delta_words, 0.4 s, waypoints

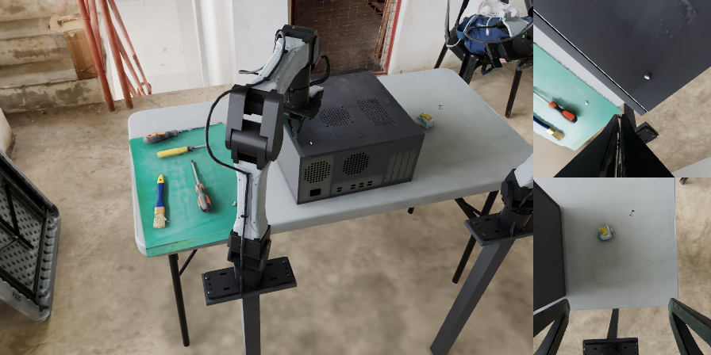R 608 604 1047, -10 90 43, 98 1 21, 98. L 69 684 883, 1 100 4, 89 1 -46, 5. Camera 906, 0 69 72, 100 0 0

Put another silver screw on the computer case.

R right 0 L right 49 down 9 away 15 ccw 19 tipright 1 close 5
